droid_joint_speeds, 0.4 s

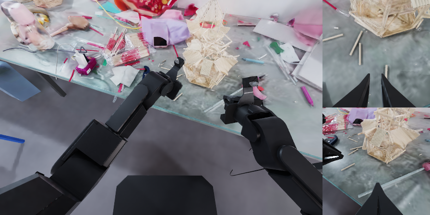R joints 4 33 29 -124 -20 -30 43, 484 -191 139, 86 16 -49, 18 -98 0, 0. L joints 23 -4 -36 84 17 -5 -58, 595 -32 61, 52 -43 -74, -64 -76 -1, 17. Torso joints 72. Base. Camera 217 25 538, 50 0 -87, 0 -100 0

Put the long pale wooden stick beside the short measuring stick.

[0.00, 0.00, 0.00, 0.00, 0.00, 0.00, 0.00, 1.00, -0.06, -0.04, 0.10, 0.01, -0.01, 0.07, 0.17, 0.82, 0.000, 0.000, 0.000, 0.000]
